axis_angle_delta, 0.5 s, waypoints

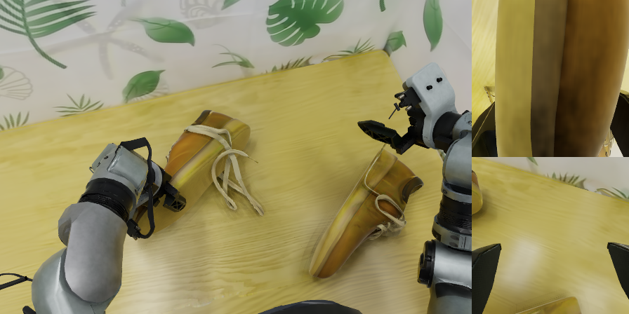R 374 -261 182, 72 35 -60, 41 -91 -4, 82. L 352 109 78, 6 -24 -97, 81 58 -10, 61. Camera 110 43 731, 40 -9 -91, -23 -97 0

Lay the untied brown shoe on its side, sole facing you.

right position: 0.0 0.0 0.0
left position: 0.3 0.7 -0.4; rotation: 0.05 -0.03 -1.00 23.7; gripper: 2.1
